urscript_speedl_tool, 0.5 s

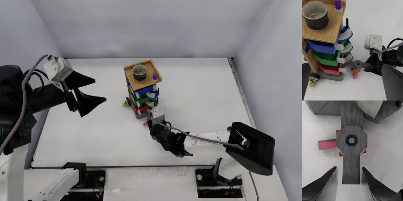R 22 796 345, -36 49 79, 91 -1 42, 25. L -160 421 299, 82 16 54, 55 1 -84, 78. Camera 852, 1 85 53, 100 -1 0

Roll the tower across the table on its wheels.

speedl(in_tool([-0.020, 0.012, -0.024, -0.03, -0.01, 0.01]), a=5) # right
rq_move(255) # right
speedl(in_tool([0.000, 0.000, 0.000, 0.00, 0.00, 0.00]), a=5) # left
rq_move(41) # left
